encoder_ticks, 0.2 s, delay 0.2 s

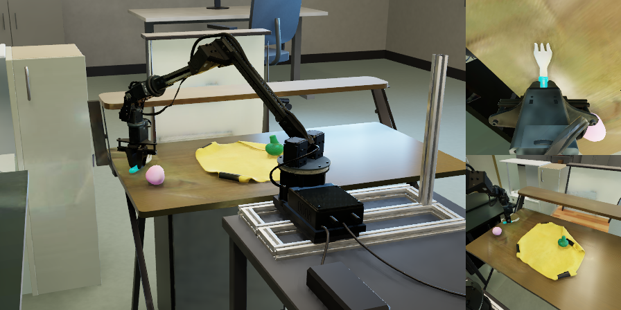R joints 33 49 -24 0 64 71, 377 243 17, 0 0 -100, -62 -79 0, 13. Camera -989 484 489, 90 -31 -31, -33 -94 0
2424,2602,1775,2046,2780,2855,13

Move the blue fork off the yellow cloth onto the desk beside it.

2424,2604,1775,2047,2777,2854,32
